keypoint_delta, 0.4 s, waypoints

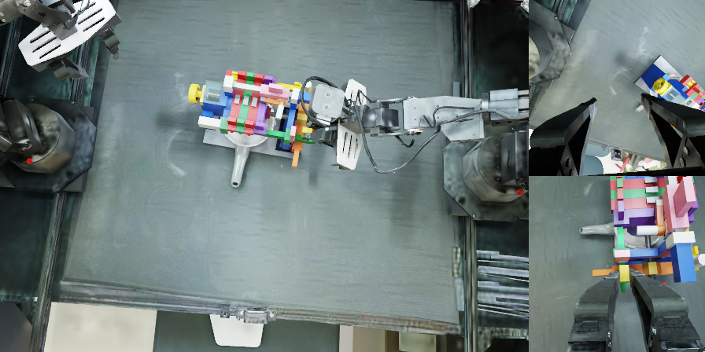R 86 866 288, -67 73 14, 19 -1 98, 9. L -278 767 375, 11 99 4, 85 -12 52, 50. Camera 1031, 0 97 23, 100 0 0

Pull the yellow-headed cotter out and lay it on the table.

R498485500503501509500501491 L500500500504500502496501498
